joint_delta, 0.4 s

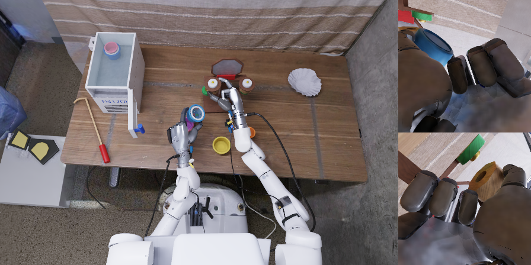R joints -39 -22 -37 -82 0 15 -23, 666 -12 224, 45 89 -6, -89 45 -3, 56, tips -55 -132 234, -56 -200 235, -22 -142 136, 2 -144 130, 17 -149 127. L joints 71 6 28 -106 56 20 47, 540 70 197, 84 -35 -40, 51 75 42, 59, tips -78 136 216, -80 209 217, -40 149 120, -16 154 117, 1 158 112. Camera 50 49 1221, 38 0 -93, 2 -100 1

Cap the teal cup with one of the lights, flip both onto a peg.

R457381523315416358531480t500501500i500500500m500500500l500500500 L468529539521649585474484t500500500i500500500l500500500
